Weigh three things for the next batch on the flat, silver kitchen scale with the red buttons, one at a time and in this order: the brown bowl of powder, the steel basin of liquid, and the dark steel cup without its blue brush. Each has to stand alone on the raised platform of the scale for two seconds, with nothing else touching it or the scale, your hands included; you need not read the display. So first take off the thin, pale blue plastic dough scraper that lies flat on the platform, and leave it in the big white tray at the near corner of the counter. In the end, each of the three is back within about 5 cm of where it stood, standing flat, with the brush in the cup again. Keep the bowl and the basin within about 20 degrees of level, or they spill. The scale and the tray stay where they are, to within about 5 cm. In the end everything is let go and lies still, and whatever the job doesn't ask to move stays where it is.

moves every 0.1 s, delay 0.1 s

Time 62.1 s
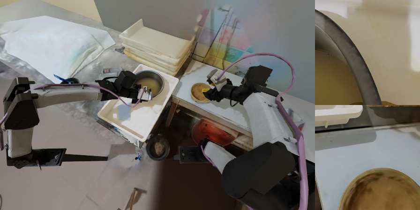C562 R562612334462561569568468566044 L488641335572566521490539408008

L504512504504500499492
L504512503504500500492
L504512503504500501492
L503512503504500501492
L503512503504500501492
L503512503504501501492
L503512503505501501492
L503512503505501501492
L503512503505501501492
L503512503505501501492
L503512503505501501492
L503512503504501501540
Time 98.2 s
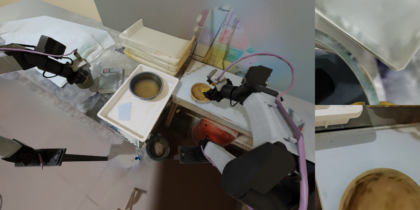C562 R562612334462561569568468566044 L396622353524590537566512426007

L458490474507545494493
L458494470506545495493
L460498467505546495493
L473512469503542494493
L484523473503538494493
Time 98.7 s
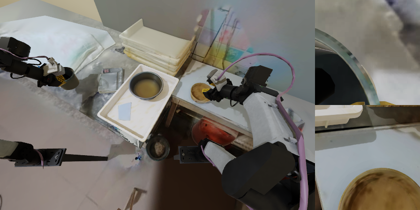C562 R562612334462561569568468566044 L371621346538589526533514406007

L501537482502532493493
L512549487501526492493
L515544493501519492493
L515532500504513492493
L514520506506509492494
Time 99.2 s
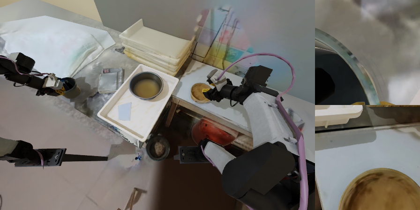C562 R562612334462561569568468566044 L366635339543589511505510401007

L514516506506507492493
L513519502503505492494
L512523499500504493493
L511522496498504494494
L509520493497503495493
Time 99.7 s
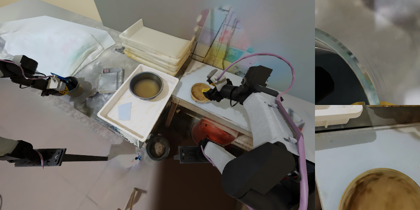C562 R562612334462561569568468566044 L367638342547587517501518402007

L508520491495503496494
L507520490495503496493
L507520489494503497493
L507520489494503497493
L507520489494503497494
L506520489494503497494
L506520489494503497493
L507520489494503497493
L507520489494503497493
L507520489494503497493
L506520489494502497494
L506520489494502497494
L507520489494503497494
L507520489494503497494
L507520489494502497494
L506520489494502497534
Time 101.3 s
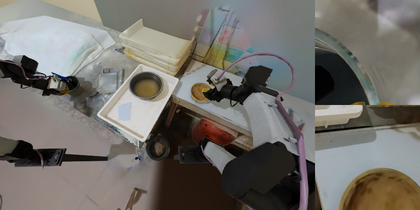C562 R562612334462561569568468566044 L367638343548586518501520402007

L506520489494502497534
L506519489494502497525
L507515489495503496500
L508512490495503496500
L507510491496502496500
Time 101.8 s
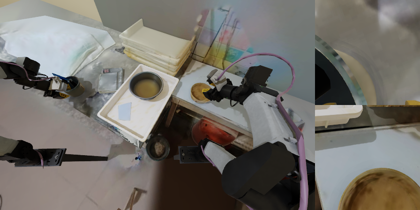C562 R562612334462561569568468566044 L367641343547587517501518402039

L502496491497502496500
L497484490497502496500
L490464488497502496500
L482445488498502496500
L479432486499502496500
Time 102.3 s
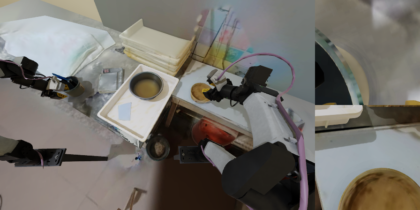C562 R562612334462561569568468566044 L364637342547587514500516401039

L480430480498503496500
L483434475495503495500
L485437472494504494500
L489447473493504494500
L494457474492504493500
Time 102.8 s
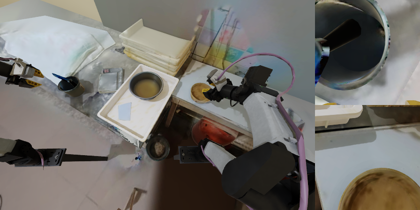C562 R562612334462561569568468566044 L351610342545587521501522403039

L503478478491504492500
L507494482491503492500
L510502486492502492500
L509502491494502493500
L508502494495501494500
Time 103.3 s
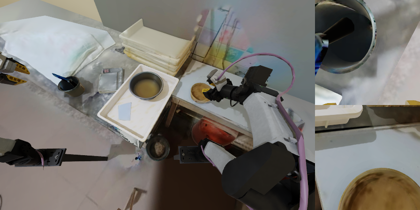C562 R562612334462561569568468566044 L348601338546587517499519402039

L508502495496501494500
L507501496497501494500
L507501496497501494500
L508501496497501494500
L508501496497501494500
L507501496497500494500
L507501496496500494500
L507501496497501494500
L508501496497501494500
L507501496497501494500
L507501496497500494500
L507501496497500494500
L508501496497500494500
L508501496497501494500
L507501496497501494500
L507501496497501494500
L507501496496500494500
L507501496496500494500
L507501496497500494500
L507501497497500494500
L507501497497500494500
L507501497497500494500
L507501497497500494500
L507501497497500494500
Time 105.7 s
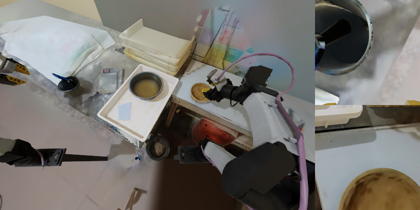C562 R562612334462561569568468566044 L348601337546587515498518402039

L507501497497500495500
L505501497497500496500
L503500498498500497500
L503500498
L502500499
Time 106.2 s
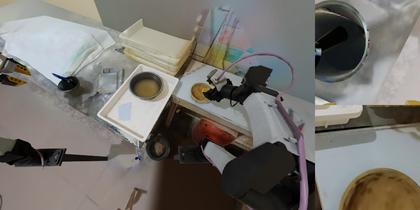C562 R562612334462561569568468566044 L350601337550586513499516401039

hold
hold
hold
hold
hold
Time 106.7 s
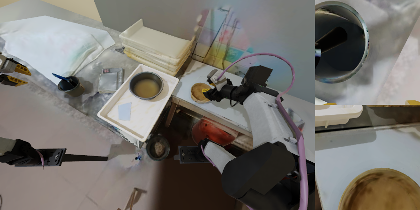C562 R562612334462561569568468566044 L350601337550586513499516401039

done
